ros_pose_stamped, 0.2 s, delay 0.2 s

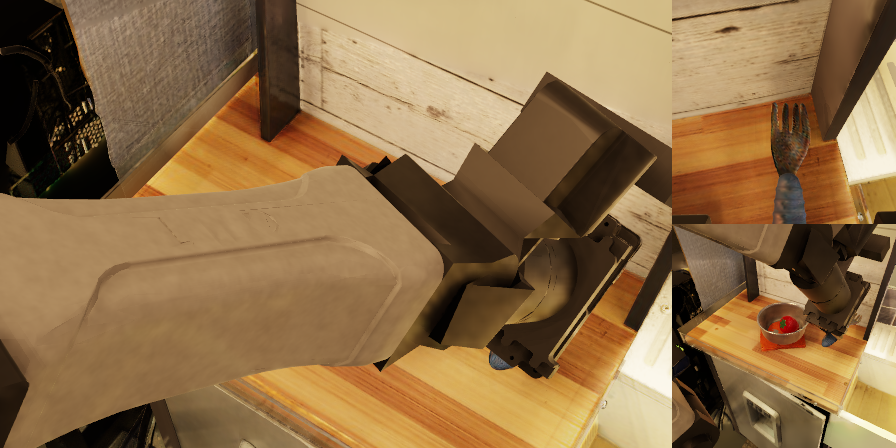R 303 -90 62, 65 -12 -75, -18 -98 0, 21. Camera -26 -159 605, 49 33 -81, 55 -83 0
pose: {position: {x: 0.3032, y: -0.0905, z: 0.0621}, orientation: {x: 0.933, y: -0.086, z: 0.349, w: 0.032}}
gripper: {position: 0.0207}

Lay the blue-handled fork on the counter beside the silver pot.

pose: {position: {x: 0.3063, y: -0.0909, z: 0.0217}, orientation: {x: 0.930, y: -0.082, z: 0.356, w: 0.032}}
gripper: {position: 0.0003}
